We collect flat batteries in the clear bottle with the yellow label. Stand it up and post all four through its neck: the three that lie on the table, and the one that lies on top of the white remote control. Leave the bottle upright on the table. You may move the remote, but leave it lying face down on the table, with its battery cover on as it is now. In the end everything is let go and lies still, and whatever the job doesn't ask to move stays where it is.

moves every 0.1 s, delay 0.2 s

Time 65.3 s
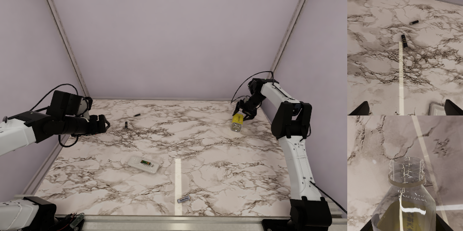C540 R592652431471594517588533466060 L424619375518572568597477499079

R474455481519479493490 L509514540500494505488
R467453487524476494490 L511508546503494504480
R463454489526475494490 L512506548504494504487
R463460491527475495490 L512506547504494504480
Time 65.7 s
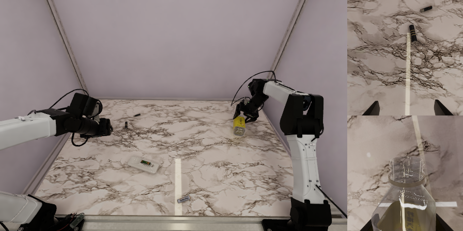C540 R587646420474595516594529482060 L426630383509579561599484505056

R464466490527476496490 L512506547503494504488
R463470489526477497490 L512508547502494504492
R461470490527477499490 L512509546501494504500
R459469491528477500490 L512512544501494505500
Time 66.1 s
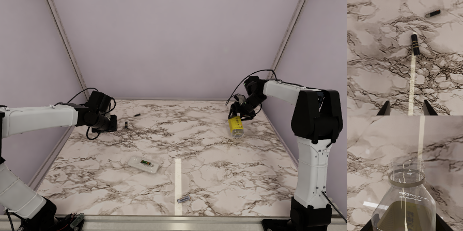C540 R576639413472592526596527510060 L429636395502580559599490510037

R457469491528476502490 L511514542500494505500
R455470491528476504490 L510517536499494505500
R453470491528476506490 L508519532498494506500
R452471489528476508490 L505519521498495506500
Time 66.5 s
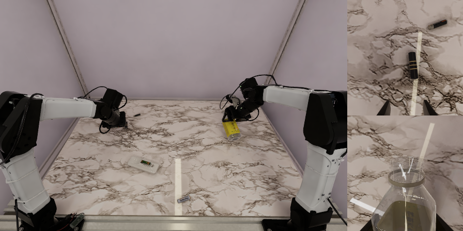C540 R565635406466587535591521536060 L432643408496582557599494514036

R450471488528475510490 L503518513498495505500
R449470488528475512490 L501510505499496504500
R448469489528475513490 L501501504500497503500
R447469488527475515490 L502495504
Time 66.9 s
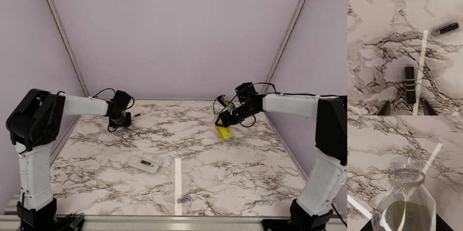C540 R553633399454579540580517558060 L433651413491584554598499518036

R447469487527475516490 L502493504
R446469485526475518490 L502495503
R446468484525475520490 L502496502
R445467482524475521490 L502497502
